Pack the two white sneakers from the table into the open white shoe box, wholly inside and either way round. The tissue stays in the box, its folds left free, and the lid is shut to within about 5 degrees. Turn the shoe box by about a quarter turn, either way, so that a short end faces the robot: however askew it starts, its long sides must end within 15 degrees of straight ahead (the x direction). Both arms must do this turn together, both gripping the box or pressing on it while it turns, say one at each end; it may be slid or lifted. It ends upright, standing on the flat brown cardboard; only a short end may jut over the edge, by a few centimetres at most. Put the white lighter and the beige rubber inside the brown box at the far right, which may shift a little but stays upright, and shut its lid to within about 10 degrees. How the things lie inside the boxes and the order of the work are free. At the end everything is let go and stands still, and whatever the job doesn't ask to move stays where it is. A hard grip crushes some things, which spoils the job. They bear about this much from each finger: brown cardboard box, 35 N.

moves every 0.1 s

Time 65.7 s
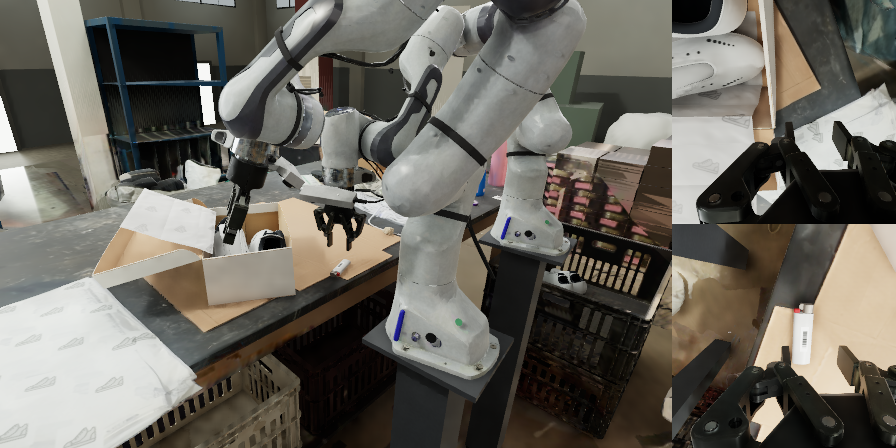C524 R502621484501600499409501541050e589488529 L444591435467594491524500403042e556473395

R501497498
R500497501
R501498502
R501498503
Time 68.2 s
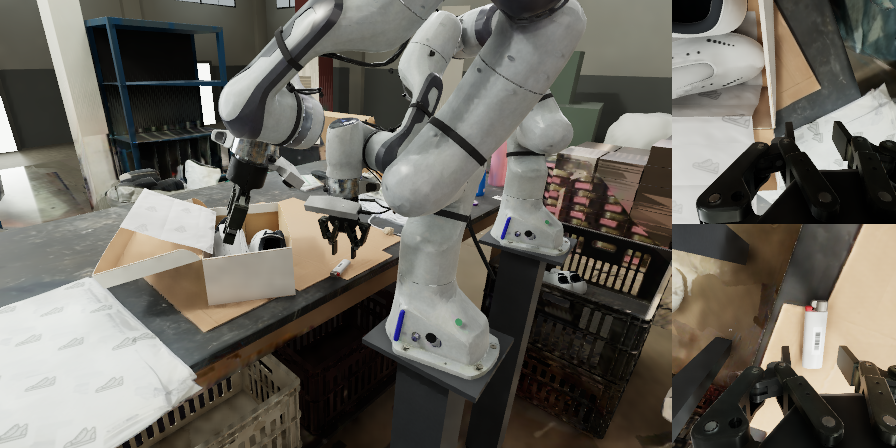C524 R506627484502600501409501542050e588490527 L444591435467594491524500403042e556473395

R492526496
R492524496
R492522496e488513490
R491521496e489512490
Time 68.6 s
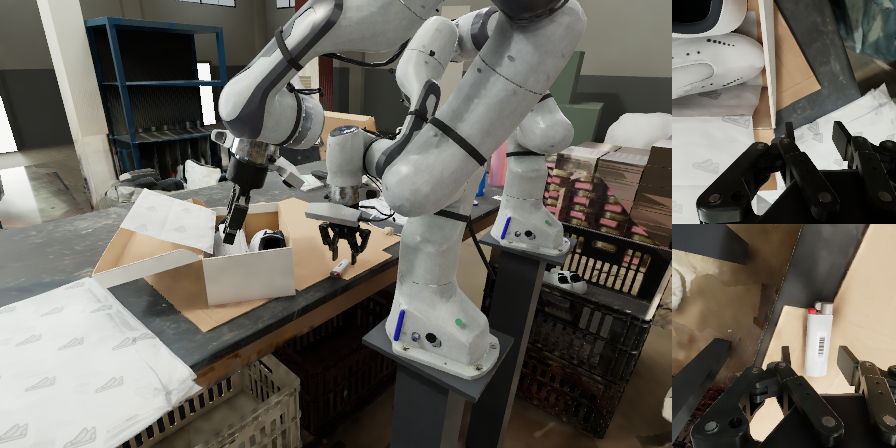C524 R506631485502600501409501542050e586492527 L444591435467594491524500403042e556473395

R491520496
R492520494
R492519494
R492517494
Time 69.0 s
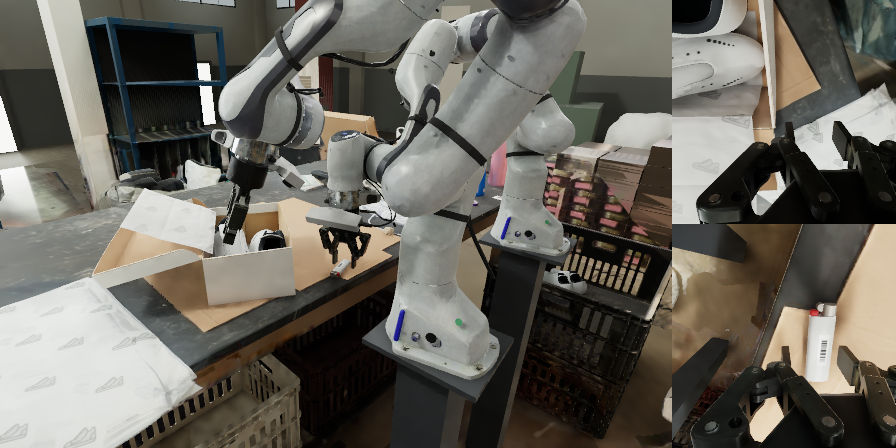C524 R506634485501600502409500541050e585493525 L444591435467594491524500403042e556473395

R491515495
R491512495
R491511495
R491511494
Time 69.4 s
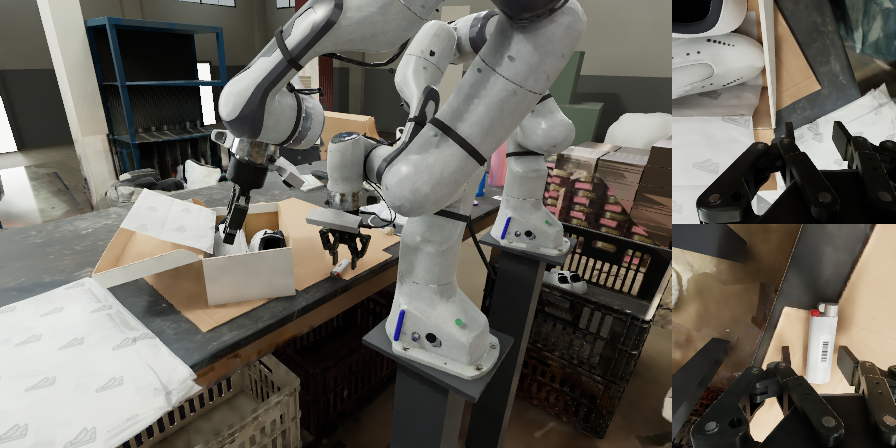C524 R506635485501600501409500542050e584493525 L444591435467594491524500403042e556473395

R491511494
R492510495
R494508496
R495504497
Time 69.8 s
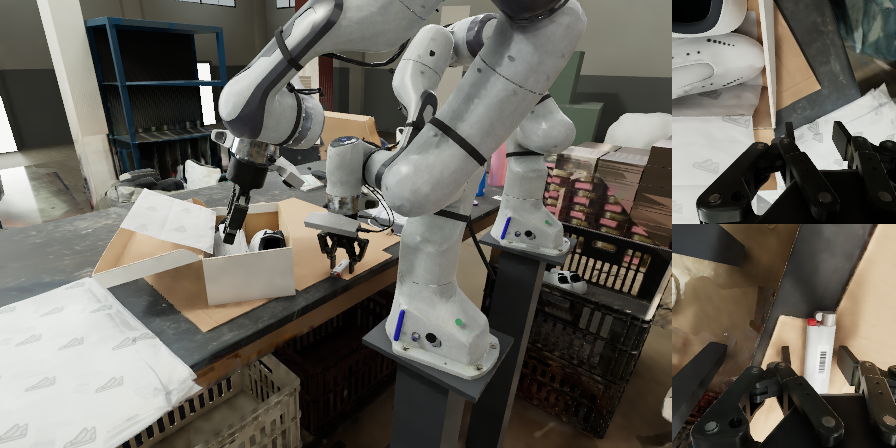C524 R504637484500600500409500542050e583495524 L444591435467594491524500403042e556473395

R497501498
hold
hold
R502501500
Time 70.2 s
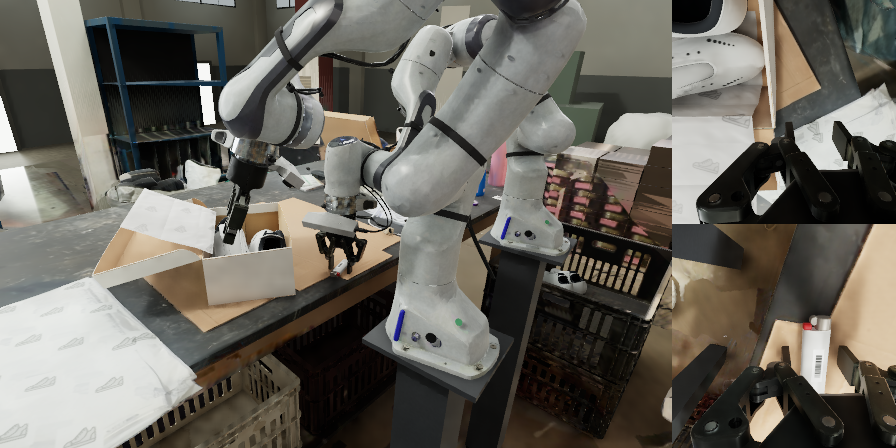C524 R503637483500600500409500542050e582495524 L444591435467594491524500403042e556473395

R502501500
R502501500
R502501500
R503501500
R502501500
R502501500
R502501500
R502501500
R502501500
R502499500500499500494
R502497500500499500494
R502497500500500499460
R503497501501500499460
